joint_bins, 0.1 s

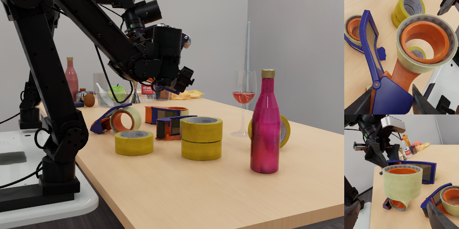R joints 7 72 29 40 -66 22, 282 -112 223, 29 96 -3, 85 -28 -45, 87. L joints -25 100 99 -69 31 16, 318 58 221, 3 -60 -80, -72 -56 40, 46. Camera -103 -1048 288, 41 89 -18, 91 -42 0

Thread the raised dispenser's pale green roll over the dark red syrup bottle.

131 129 129 128 131 128 254 128 128 128 128 129 128 0
